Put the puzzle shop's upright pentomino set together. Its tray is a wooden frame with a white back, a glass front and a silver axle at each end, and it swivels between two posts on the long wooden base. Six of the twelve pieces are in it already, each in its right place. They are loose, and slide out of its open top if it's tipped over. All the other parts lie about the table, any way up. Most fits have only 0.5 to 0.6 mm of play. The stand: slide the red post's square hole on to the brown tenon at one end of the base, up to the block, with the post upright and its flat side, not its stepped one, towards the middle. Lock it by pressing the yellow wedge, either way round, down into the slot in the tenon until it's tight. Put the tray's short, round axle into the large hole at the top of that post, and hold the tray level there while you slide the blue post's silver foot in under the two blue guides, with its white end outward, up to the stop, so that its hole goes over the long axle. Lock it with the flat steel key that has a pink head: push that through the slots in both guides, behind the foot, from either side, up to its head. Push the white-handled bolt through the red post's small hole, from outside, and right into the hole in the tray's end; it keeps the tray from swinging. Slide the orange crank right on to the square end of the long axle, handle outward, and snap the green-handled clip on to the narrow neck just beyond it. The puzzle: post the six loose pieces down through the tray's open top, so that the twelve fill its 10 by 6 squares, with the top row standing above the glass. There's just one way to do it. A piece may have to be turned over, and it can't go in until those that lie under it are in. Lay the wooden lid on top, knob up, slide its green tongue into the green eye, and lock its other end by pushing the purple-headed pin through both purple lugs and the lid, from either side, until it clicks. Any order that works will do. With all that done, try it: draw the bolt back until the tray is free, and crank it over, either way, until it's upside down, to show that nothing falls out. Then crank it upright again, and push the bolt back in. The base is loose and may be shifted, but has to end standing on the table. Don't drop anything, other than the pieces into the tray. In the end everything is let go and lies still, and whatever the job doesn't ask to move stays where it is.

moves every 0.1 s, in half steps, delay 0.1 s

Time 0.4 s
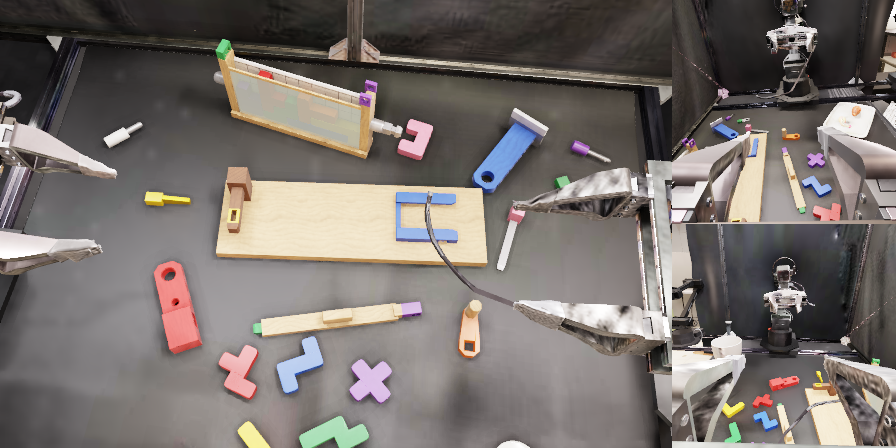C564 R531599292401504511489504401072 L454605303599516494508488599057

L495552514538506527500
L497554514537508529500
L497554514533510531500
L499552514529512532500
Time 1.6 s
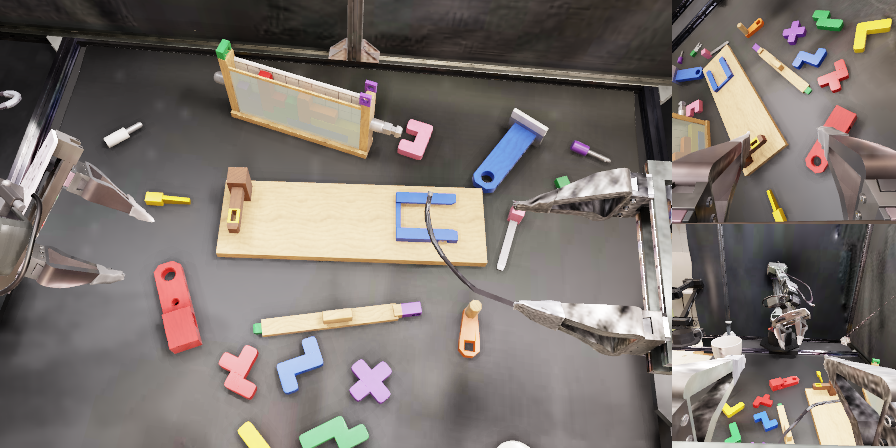C564 R531599292401504511489504401072 L449637309570571492554455572057

L501546512503524532500
L501548510499528532500
L501546510495528531500
L501546510488530527500
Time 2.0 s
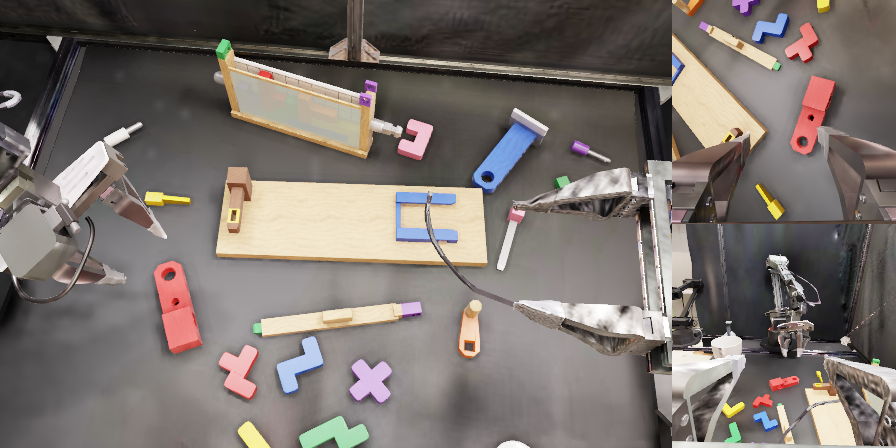C564 R531599292401504511489504401072 L447648310551585483574467559057

L501546510484530525500
L501542510478530522500
L501538508475530518500
L507520507481518508500
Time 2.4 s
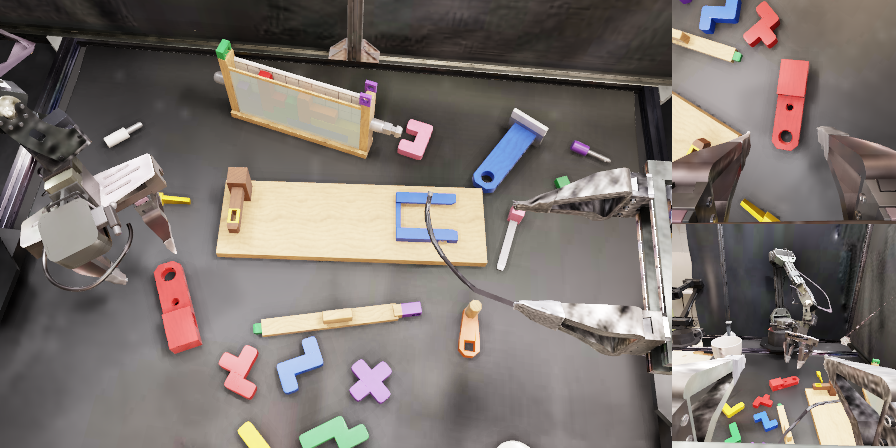C564 R531599292401504511489504401072 L446658312528589465590488542057

L510514499486510505500
L511514491490508505500
L513514491492508505500
L511512489494508505500
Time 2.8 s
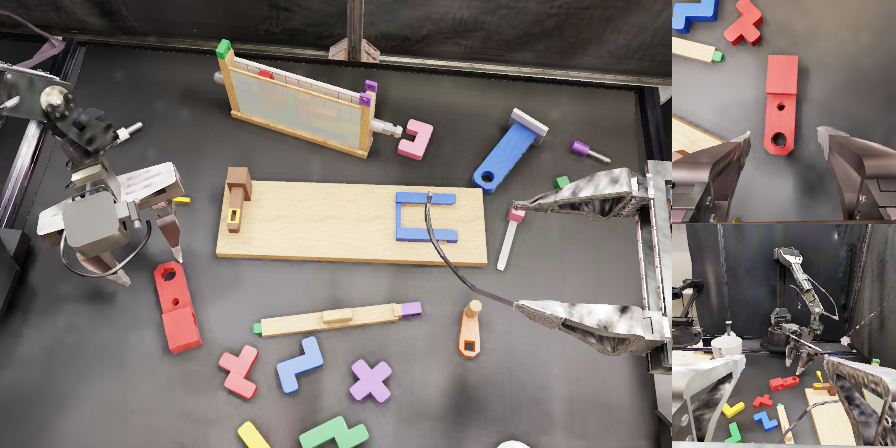C564 R531599292401504511489504401072 L446663312521588457592496538057

L511508491496506502500
L511506489496508500500
L511506489494508501500
L511504489494508501500
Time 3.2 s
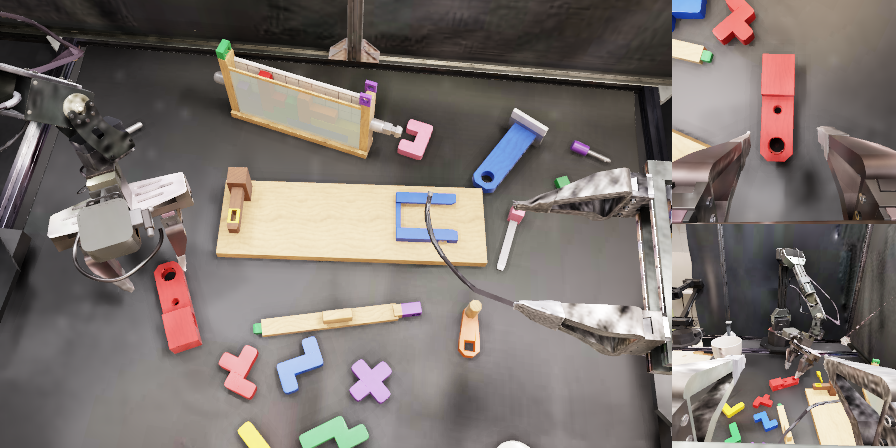C564 R531599292401504511489504401072 L446666311517587455594500535057

L511502491496506500500
L509498493
L510492495
L510490495
